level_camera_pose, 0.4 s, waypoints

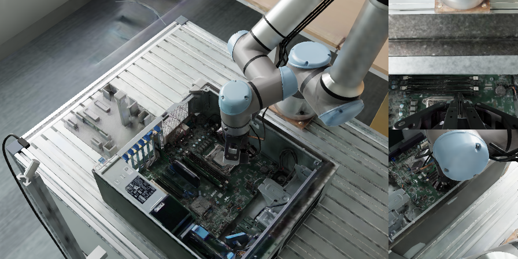R 126 1113 711, 9 99 10, 75 0 -66, 0. Camera 1153, 0 81 58, 100 0 0
R531778428509599510575500434000

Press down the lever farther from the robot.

R525769427506600506575499434000
